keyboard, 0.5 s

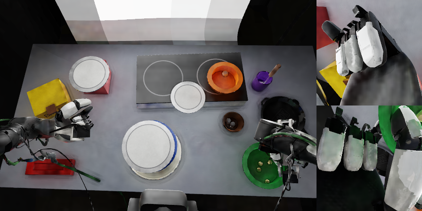R 375 813 108, -20 98 -7, -94 -21 -26, 3, tips 44 86 63, 45 57 68, 26 75 5, 39 74 -10, 51 73 -28. L -270 769 298, 44 17 88, -7 99 -15, 23, tips 19 -96 76, 19 -47 77, 18 -73 13, 35 -73 3, 51 -72 -7. Camera 870, -3 93 36, 100 4 0

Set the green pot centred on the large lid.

R> a4 r3 w10 q2 l1 x3 L> z6
